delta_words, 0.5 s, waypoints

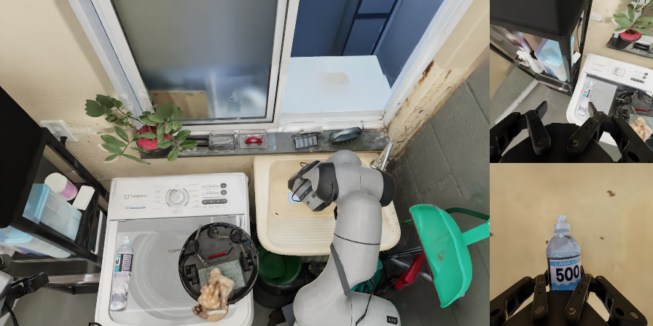R 371 1384 588, 9 97 22, 7 22 -97, 60. L -548 815 109, -16 89 43, 93 0 36, 88. Camera 1406, 0 88 48, 100 0 0

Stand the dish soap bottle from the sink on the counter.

R left 35 up 202 near 27 ccw 8 tipleft 1 close 40
